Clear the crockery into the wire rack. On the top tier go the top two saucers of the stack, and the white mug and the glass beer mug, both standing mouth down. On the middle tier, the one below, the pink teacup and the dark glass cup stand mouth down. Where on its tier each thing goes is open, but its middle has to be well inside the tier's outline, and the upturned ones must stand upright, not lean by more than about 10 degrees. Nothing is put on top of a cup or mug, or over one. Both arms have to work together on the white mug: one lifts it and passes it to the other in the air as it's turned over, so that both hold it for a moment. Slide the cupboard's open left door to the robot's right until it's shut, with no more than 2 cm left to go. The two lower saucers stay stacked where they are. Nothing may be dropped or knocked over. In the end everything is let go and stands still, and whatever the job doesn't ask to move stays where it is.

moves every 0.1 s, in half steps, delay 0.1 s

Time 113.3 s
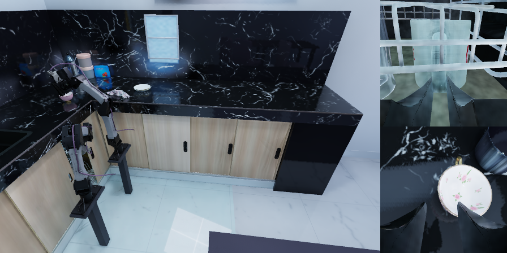C531 R264635593418538542537480591040 L273705538407537492511505401017

L501512497
L501512497
L501512497
L501512497
L501512497
L501510497
L501508496
L501506496
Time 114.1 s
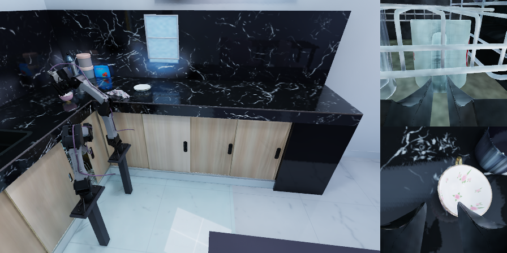C531 R264635593418538542537480591040 L273706538407537492511505401017

L501506496
L501506496
L501506496
L501504497
hold
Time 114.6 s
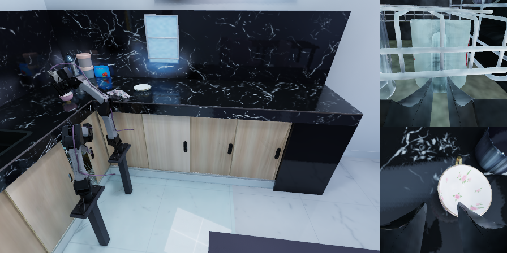C531 R264635593418538542537480591040 L274706538408537492511505401017

hold
hold
R482510508 L499500498498500501520
R465518516 L499500498498500501520
R454530520 L500502500499502498516
R446540522 L501510504500504494500
